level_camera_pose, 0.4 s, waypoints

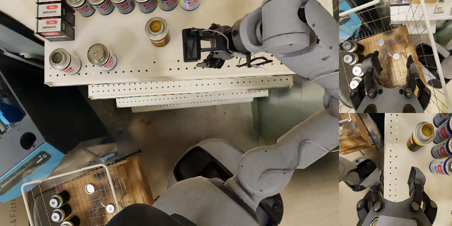R 2 619 199, -65 76 4, -5 -9 99, 68. L -449 919 -443, -1 66 75, 100 -1 2, 68. Camera 715, -13 99 5, 99 13 0
R500655300435576504495491599068 L388730139499566575600499502068

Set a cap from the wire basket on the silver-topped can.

R491662289449586500485491598068 L390762139502567574600497500068
